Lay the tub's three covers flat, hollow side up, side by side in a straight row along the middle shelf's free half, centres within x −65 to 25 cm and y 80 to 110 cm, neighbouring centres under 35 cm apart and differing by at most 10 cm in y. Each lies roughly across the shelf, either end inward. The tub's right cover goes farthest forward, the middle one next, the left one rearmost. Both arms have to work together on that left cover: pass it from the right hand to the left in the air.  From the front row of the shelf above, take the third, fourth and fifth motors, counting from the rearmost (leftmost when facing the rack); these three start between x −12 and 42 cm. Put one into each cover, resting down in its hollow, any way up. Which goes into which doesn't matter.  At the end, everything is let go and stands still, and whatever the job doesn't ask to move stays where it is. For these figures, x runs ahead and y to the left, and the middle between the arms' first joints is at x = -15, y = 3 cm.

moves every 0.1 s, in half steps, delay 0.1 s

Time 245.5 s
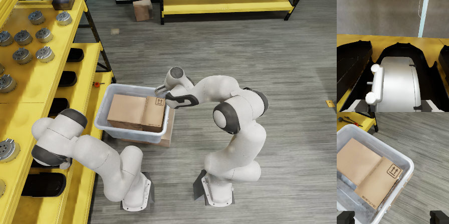C561 R496756437484594530588500547076e564653341 L322796339416553485483501598044e398662319

L479514509
L484512507
L492508503
hold
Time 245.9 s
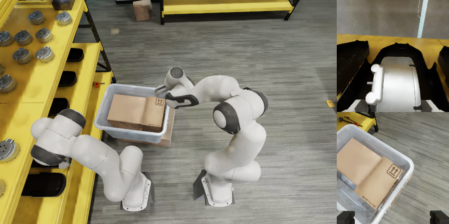C561 R496756437484594530588500547076e564653341 L319797340416551485483500598044e396664320

hold
L504500500
L505500498
L504500500
L504500500
L505500498
L505500498
L505500498
L505500498
L505500498
L505500498
L505500498
L505500498
L505500498
L505500498
L505500498501500498523
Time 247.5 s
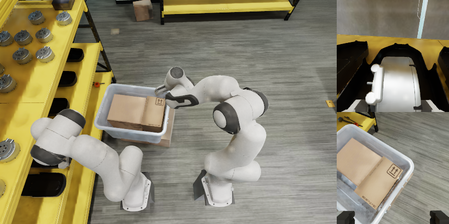C561 R496756437484594530588500547076e564653341 L319797341415551485483500599044e396664320

L505500498501500498523
L505500498501500498523
L503498499501500498506
L497494501
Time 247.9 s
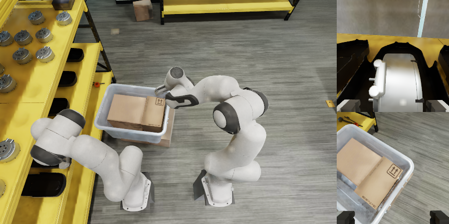C561 R496756437484594530588500547076e564653341 L320798340416552485483500599067e396664320

L495492502
L495492502
L495494502
L497498501
